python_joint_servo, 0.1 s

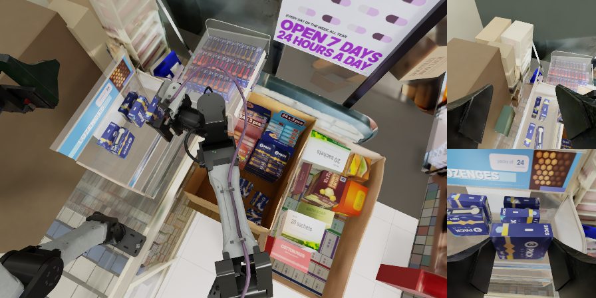R joints 37 110 95 8 -55 -9, 350 196 623, -3 100 -8, 100 3 5, 68. L joints 17 71 125 -59 -3 0, 256 315 875, 94 33 -8, 34 -94 0, 87. Camera 159 -87 1228, 27 13 -95, 43 -90 0
right.servo_j([0.639, 1.927, 1.650, 0.139, -0.963, -0.162])
right.gripper.move(0.068)
left.servo_j([0.289, 1.243, 2.185, -1.025, -0.058, -0.007])
left.gripper.move(0.087)

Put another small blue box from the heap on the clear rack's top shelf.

right.servo_j([0.687, 1.958, 1.735, 0.168, -0.903, -0.135])
right.gripper.move(0.064)
